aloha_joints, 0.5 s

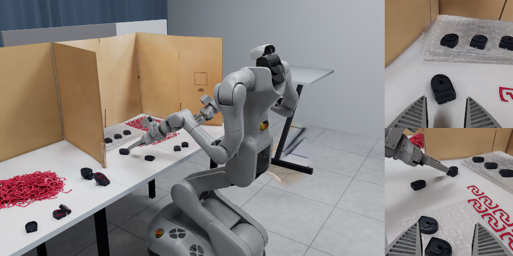R joints -97 -42 8 -126 18 -40 55, 219 -115 111, 43 73 -53, 86 -50 2, 77. L joints 89 -7 7 -125 0 66 13, 361 186 56, 82 6 -57, 7 -100 0, 55. Base. Camera -961 1443 818, 56 -76 -34, -80 -59 0
[1.545, -0.115, 0.122, -2.188, -0.007, 1.156, 0.233, 0.46, -1.697, -0.731, 0.143, -2.204, 0.312, -0.702, 0.954, 0.64, 0.000, 0.000, 0.000]

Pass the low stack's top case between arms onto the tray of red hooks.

[1.515, -0.137, 0.110, -2.144, -0.029, 1.139, 0.291, 0.47, -1.675, -0.742, 0.129, -2.191, 0.312, -0.693, 0.967, 0.51, 0.000, 0.000, 0.000]
